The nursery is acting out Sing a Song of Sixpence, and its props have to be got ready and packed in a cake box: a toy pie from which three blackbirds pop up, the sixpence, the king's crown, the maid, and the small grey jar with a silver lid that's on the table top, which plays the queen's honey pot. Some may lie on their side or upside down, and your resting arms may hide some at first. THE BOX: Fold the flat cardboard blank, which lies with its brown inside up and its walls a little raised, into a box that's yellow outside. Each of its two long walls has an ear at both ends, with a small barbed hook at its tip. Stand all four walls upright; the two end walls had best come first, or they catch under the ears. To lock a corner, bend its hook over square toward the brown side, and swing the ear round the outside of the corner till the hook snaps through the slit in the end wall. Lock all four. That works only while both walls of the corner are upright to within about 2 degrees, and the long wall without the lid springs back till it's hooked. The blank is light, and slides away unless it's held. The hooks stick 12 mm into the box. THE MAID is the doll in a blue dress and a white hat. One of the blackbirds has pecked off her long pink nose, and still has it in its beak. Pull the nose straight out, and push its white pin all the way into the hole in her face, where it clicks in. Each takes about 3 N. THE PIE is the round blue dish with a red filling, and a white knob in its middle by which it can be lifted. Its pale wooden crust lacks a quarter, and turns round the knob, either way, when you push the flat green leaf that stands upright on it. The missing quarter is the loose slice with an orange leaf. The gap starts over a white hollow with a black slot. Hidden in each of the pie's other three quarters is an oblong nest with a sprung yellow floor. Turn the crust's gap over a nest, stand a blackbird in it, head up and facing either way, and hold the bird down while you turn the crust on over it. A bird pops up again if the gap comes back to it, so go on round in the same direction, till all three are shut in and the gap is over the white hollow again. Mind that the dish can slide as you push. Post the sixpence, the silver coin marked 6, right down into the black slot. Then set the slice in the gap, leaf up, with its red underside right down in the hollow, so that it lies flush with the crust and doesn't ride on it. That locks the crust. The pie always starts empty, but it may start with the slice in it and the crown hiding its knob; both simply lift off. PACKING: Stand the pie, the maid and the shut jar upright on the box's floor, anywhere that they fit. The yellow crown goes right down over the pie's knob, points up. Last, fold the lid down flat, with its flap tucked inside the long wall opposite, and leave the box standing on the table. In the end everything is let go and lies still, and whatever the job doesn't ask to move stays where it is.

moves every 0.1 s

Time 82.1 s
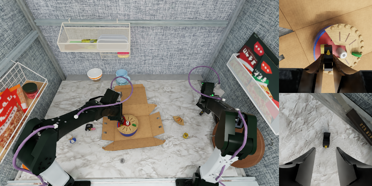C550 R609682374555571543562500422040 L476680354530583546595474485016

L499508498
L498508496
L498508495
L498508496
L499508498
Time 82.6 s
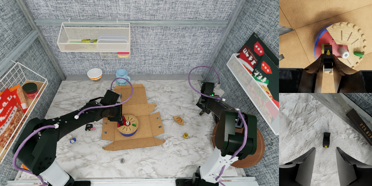C550 R609682374555571543562500422040 L475682353530584546595474485016

L499506499
L499505500
L497505500
L496505499
L495506499
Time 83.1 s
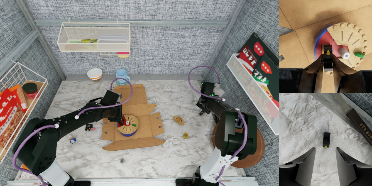C550 R609682374555571543562500422040 L475682354530584546595474485016

L494505499
L495504500499500502490
L495504499500500503490
L498505499500500507490
L499507498501500511490
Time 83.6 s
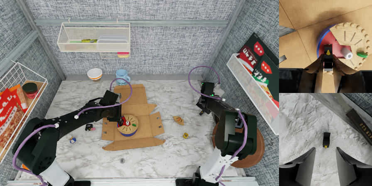C550 R609682374555571543562500422040 L474683354529584546596475484016

L500508499501499514490
L500508499501499516490
L500506501501498515490
L501506500501498514490
L501507499501498514490
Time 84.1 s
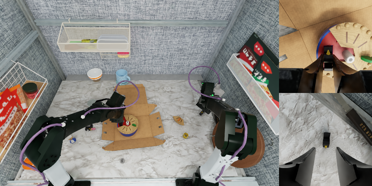C550 R609682374555571543562500422040 L475686353517586548598490484016

L502507499501498513490
L501504499501498510490
L501501500501498506490
L500499500500499504490
L500499500500499503490
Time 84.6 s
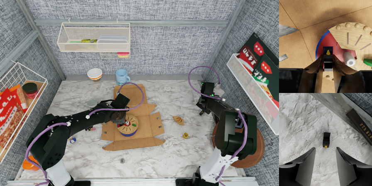C550 R609682374555571543562500422040 L476687353511587549599497483016

L500499500500499503490
L500498500500498503516
L500497500500498503516
L500489500500498503515
L499481499500498503500
L500475499499498502500
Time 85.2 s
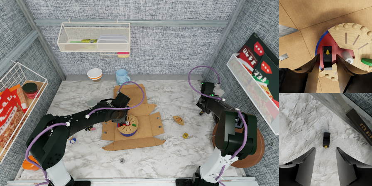C550 R609682374555571543562500422040 L476685354511587549599497483031

L501472498498498502500
L507475497494496498500
L511481495491495496500
L513489493489494495500
L511499491488494495500
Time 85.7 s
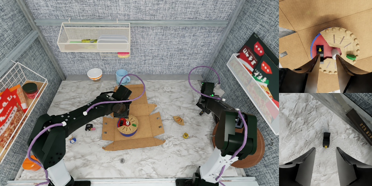C550 R609682374555571543562500422040 L481676356515587546599491486031

L508504489487494496500
L507503490488494497500
L508499494490494496500
L509498495491495496500
L508499495491495496500
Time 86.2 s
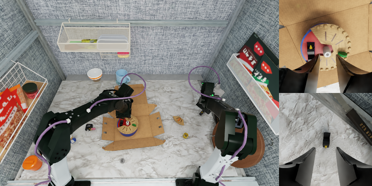C550 R609682374555571543562500422040 L485676354519590538598484490031

L506500495492496498500
L503501495494496499500
L499501495495497501500
L498501496496497501500
L498501497497497501500
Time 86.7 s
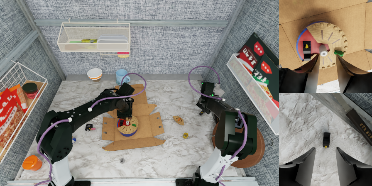C550 R609682374555571543562500422040 L486676353520591536598482492031

L498501498497497501500
L498501498497497501500
L498501498497497501500
L498501498497497501500
L498501498497498502500
L497501498497498502500
L497501498497498502500
L498501498498498502500
L498500498498498501500
L498500498498498501500
L498500498498498501500
L498501498498498501500
L498501498498498502500
L498500498498498501500
L498500498498498501500
L498500499498498501500
L498500498498498501500
L498500498498498501500
L498500498498498501500
L498500498498498501500
L498500498498498501500
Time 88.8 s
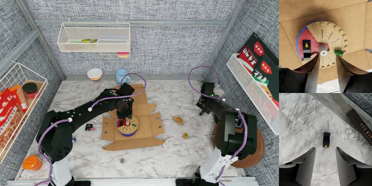C550 R609682374555571543562500422040 L486676353520592535598482493031

hold
hold
hold
hold
hold
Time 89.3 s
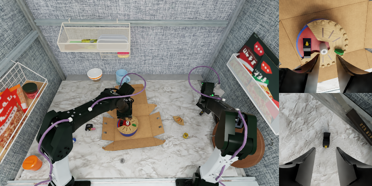C550 R609682374555571543562500422040 L486676352519592533598482495031

hold
hold
hold
L501500501500500500540
L501500501500500500540
L500500501500500500532
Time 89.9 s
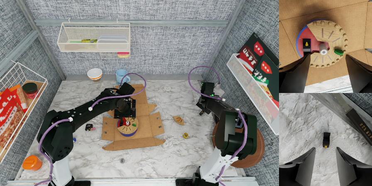C550 R609682374555571543562500422040 L486676353519592534598482495071

L500500500500500500507
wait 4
L499506500
L497511501500501500500
L497516501
L497520501500502500500
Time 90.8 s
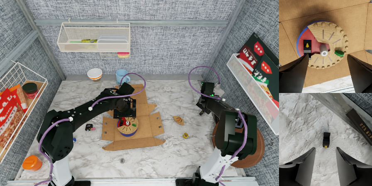C550 R609682374555571543562500422040 L485677353519592534598482496076

L498523499500503500500
L499522499500504500500
L500517499501504500500
L500515500501504499500
L500515500501503499500
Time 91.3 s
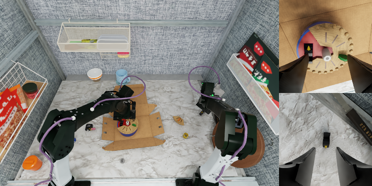C550 R609682374555571543562500422040 L485682353519592534598482494076

L500516500500503499500
L500516500500503499500
L500517499500503499500
L499518498501503500500
L499515498500503500500
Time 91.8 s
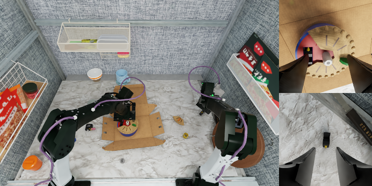C550 R609682374555571543562500422040 L485685353521592534598480494076

L499512498500503500500
L499510498500503500500
L499509498
L498509497
L498509497
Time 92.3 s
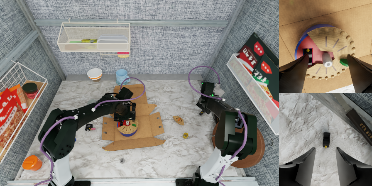C550 R609682374555571543562500422040 L485685354521592534598480493076

L498509497
L498509497
L498509497
L498509497
L498509497
L498509497
L498508497
L499505497
L498505498
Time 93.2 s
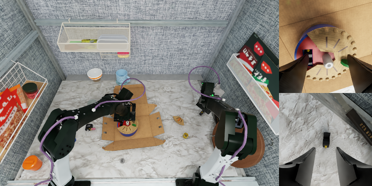C550 R609682374555571543562500422040 L485686354522592534598480491076

L498505498
L498505498
L498505498
L498505498
L498505498
L498506498
L498507498
L498508498
L498510498
L498510498
L498510498
L498509498
L498509498
L498509498
L498509498
L498509498
L498510498
L498509496499504501500
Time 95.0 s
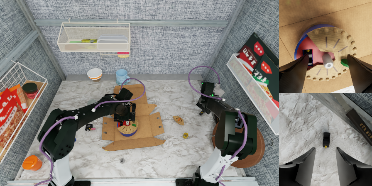C550 R609682374555571543562500422040 L485686353522591534597480491076

L498507495499508501500
L498506494499511501500
L498505493499513501500
L498505492499514501500
L498505492499514502500
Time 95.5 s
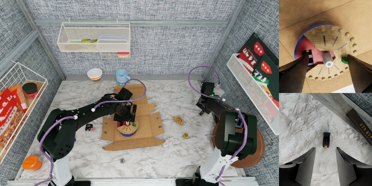C550 R609682374555571543562500422040 L486686353526591531596480479076

L497505492499513502500
L497505492499511502500
L496505493499508501500
L496505493498506501500
L497503493500505508500
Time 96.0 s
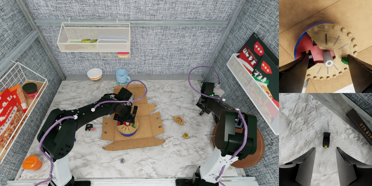C550 R609682374555571543562500422040 L486686352529591529593480469076

L497501493502504514500
L497498493504504521500
L497495493506503526500
L495493493505509522500
L491492493505514517500
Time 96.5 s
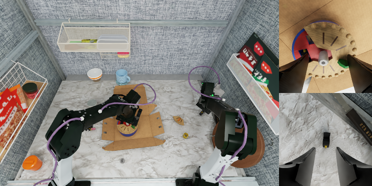C550 R609682374555571543562500422040 L488687350515594532592499461076

L487491496504520512500
L487492496503524509500
L486492496503527508500
L485493495502529507500
L485493494502530506500
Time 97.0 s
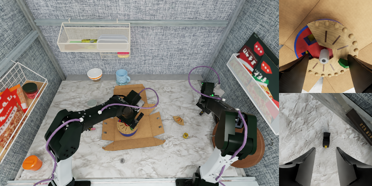C550 R609682374555571543562500422040 L487686349519594529577504437076

L485493495502530504500
L486494497502528503500
L487494498502527503500
L490494500502519503500
L491493500502512502500
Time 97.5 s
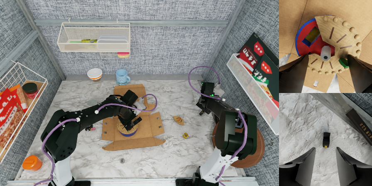C550 R609682374555571543562500422040 L485686348526594523555505417076

L491494500502506502500
L491494500502503502500
L491494500502501503500
L491494500502500503500
L491494500502500503500
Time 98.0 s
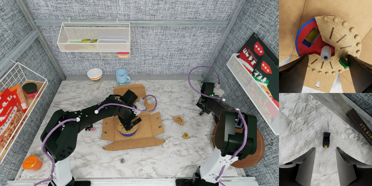C550 R609682374555571543562500422040 L485686348527594522551505414076

L491494500502500503500
L491494500502500503500
L491494500502500503500
L491494500502500503500
L492494500502499502500
L493494500
L495494500
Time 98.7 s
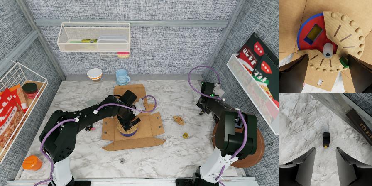C550 R609682374555571543562500422040 L483686348525594523551507414076

L498495499
L500495499
L500495499
L501495499
L501495499
L501495499
L501495499
L501495499
L501495499
L501495499
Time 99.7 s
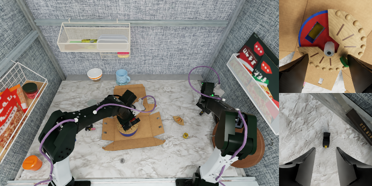C550 R609682374555571543562500422040 L482685348524594524551508415076

L502496499
L502498499
L502500499
L503500499
L503500499
L502500500
L503500500
R503508501500502500500 L503500499
R505515502500505500500 L503500500
R505516502500505500500 L503500500
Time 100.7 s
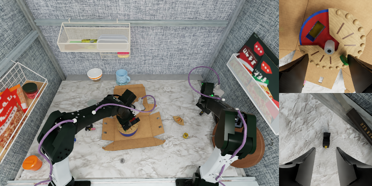C550 R609684374555572542561499421040 L482684348524594524551508415076

R506518503500506500500 L503500499
R507514503502507499500 L503500500
R509511504503507498500 L503500500
R508509504503507498500 L503500500
R508508504502505498500 L503500500
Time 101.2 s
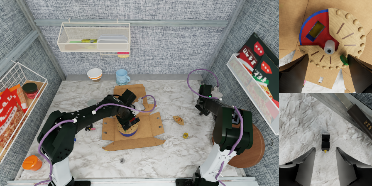C550 R610690375557572539558499418040 L482684348524594524551508415076

R507508503502504499500 L503500500
R507507503502503499500 L502500500
R507507503502503499500 L502500500
R506509503502503499500
R504508503501502499500
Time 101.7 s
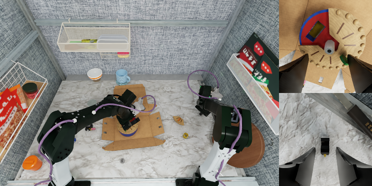C550 R612692375558572538556499417040 L482684348524594524551508415076

R504506502
R504502502
R504501502502502498500
R503501502502502498500
R503501502502502499500
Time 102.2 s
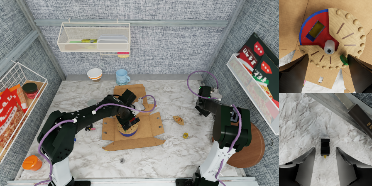C550 R612693375558572538556499417040 L482684348524594524552508415076

R503500501
R503500501
R503500501
R503500501
R503500501
R503500501
R503500501
R502501500
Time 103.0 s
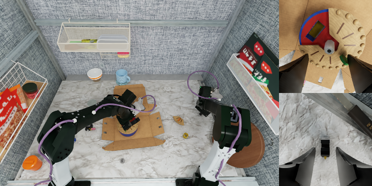C550 R612693376558571539555500417040 L482684348524594524552508415076

hold
hold
hold
hold
hold
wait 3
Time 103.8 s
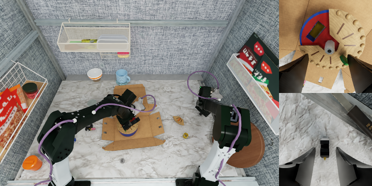C550 R612693376559571538555500416040 L482684348525594524552508415076

hold
R500500500500500500460
R500500500500500500460
R500500500500500500475
R500500500499500500485
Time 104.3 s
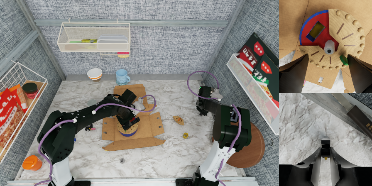C550 R612693376559571538555500416016 L482684348525594524552508415076

R500500501500500500485
R500499500500500500485
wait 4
R500491500 L502500500500500500487
R500482500 L504499499500500500487
R497474500499499500490 L506497499500500500491
R494466500500497500490 L505497499
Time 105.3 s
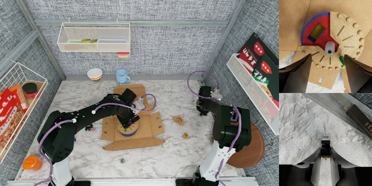C550 R612693375559572537555498416016 L483683349526593525552508415064

R482460500501491501490 L504492497
R470455501502485502490 L502488495
R459454502503479503490 L501485494498500503500
R448459502502473505490 L500484493498500503500
R453471500500476505490 L498489492498500503500
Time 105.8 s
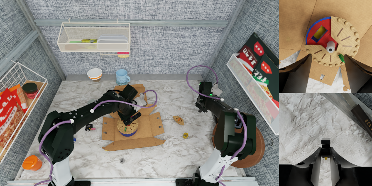C550 R604681375552572546566501424016 L485677350527593526553508415064

R453478496498475505490 L496491491498499503500
R452480494497474505490 L495491491498499503500
R456482494498477505490 L496489493499498503500
R452477494499475505490 L491491495500492502500
R451474494499474505490 L485495496500485502500
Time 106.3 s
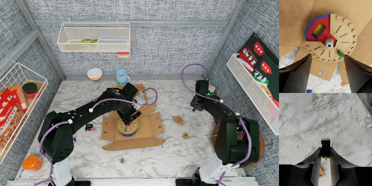C550 R591676374537576554581503441016 L485674349526593525555507417064

R456477494499477504490 L483498495500485502500
R453476494499475505490 L478498496500481502500
R450473494500474505490 L474498495501479501500
R456473496501477505490 L475496496502480501500
R452468497502475506490 L473495498503478501500
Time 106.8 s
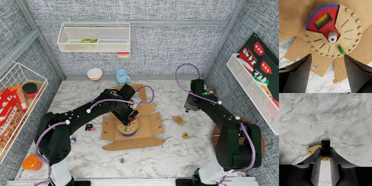C550 R578673371520580557592504461016 L480675348520594527571505429064

R450465499503473506490 L475495501504477500500
R456468499503476505490 L478497500503480500500
R451468498504474506490 L476497501504478500500
R449469496503473506490 L475497501504476500500
R456471496504477505490 L479497500504480501500
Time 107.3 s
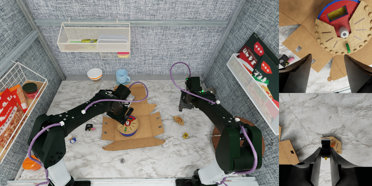C550 R565669370503581559598509483016 L474675348513594531585505448064

R452470496504474506490 L477496501504478501500
R449471495504473506490 L475497501504476501500
R458472496504477506490 L477498500504480501500
R452473495504474506490 L474499500504478501500
R450476493503472507490 L473498500504476501500
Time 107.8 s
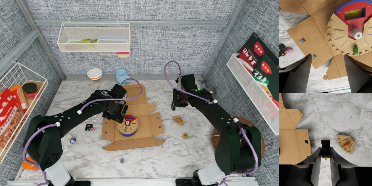C550 R553665369487581557599513505016 L468675348506594534595505469064

R457478494503476506490 L478498500504481501500
R452480494503474506490 L475499500504478502500
R449485493502472506490 L473500499504476502500
R442488492501468507490 L469501498503473502500
R438491491501466507490 L467502498503470502500
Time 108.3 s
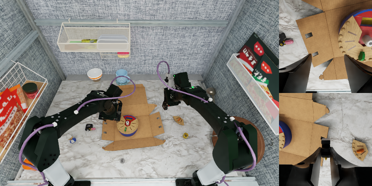C550 R538662368469579552594517531016 L462676349498593536600504495064

R438493490501465508490 L466502498503469502500
R439494489501465508490 L466503495502469503500
R439494489502465508490 L466504494502469503500
R439496489502464508490 L465504493502469504500
R439498487502464508490 L465505492501469504500
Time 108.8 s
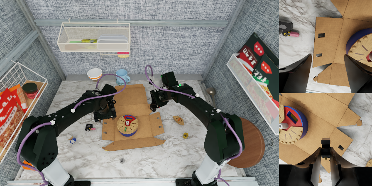C550 R520666366450578537577521560016 L453678351488593535595502530064

R440499487502464509490 L465505491501469504500
R440499486502464509490 L465506491501469504500
R441499485502464509490 L465507490501469504500
R441498484502464510490 L465508490500469504500
R441498482501464510490 L466508490500470505500
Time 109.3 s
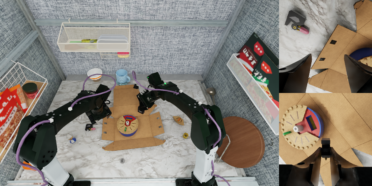C550 R502671365437576517551523583016 L445680351478593529579499561064

R443499481501465510490 L466509490500470505500
R445499480500465510490 L466512488499470505500
R459495480500473509490 L472511487498478506500
R471496481499479508490 L472512487497477506500
R480498481498485507490 L471513487497476506500
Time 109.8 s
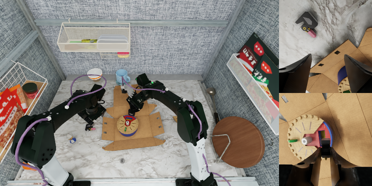C550 R489676364433574500526524594016 L438681352473593524557496582064

R483500485499488507490 L468516487496473506500
R484504487499490507490 L466518486495471506500
R485500487499491507490 L466518485495472506500
R485497487498492507490 L470516484495475506500
R485494487498492507490 L474514484495479507500
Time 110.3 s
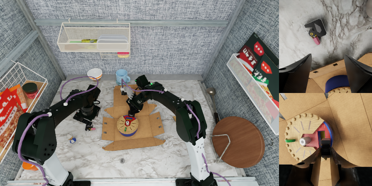C550 R488679363433574498523524594016 L431684352469594514528495596064

R485494487498492507490 L479512484495486507500
R485493487498493507490 L480512483494488507500
R486493487498493507490 L480511484494488507500
R486493487498493507490 L478512484494487507500
R486493487498493507490 L478512484494487506500
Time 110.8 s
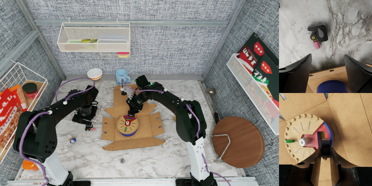C550 R488679364432574498523524594016 L428686353467594510513494599064

R486493486498493507490 L479510484494488506500
R486493486498493506490 L483508484494492506500
R487493486498493506490 L486508483494495506500
R487492486498493506490 L489507484494498506500
R487492486498493506490 L489507484494499506500
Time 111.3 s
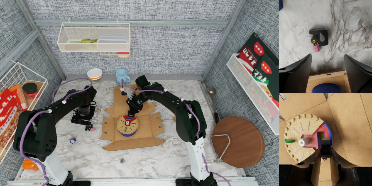C550 R488679364432573498523523595016 L426686353467594507505494600064

R487492486498493506490 L489507484494499506500
R487492486498493506490 L489507484494499506500
R487492486498493506490 L489507484494499506500
R488492487498493506490 L489507484493500506500
R491493490498495505490 L489507484493500506500
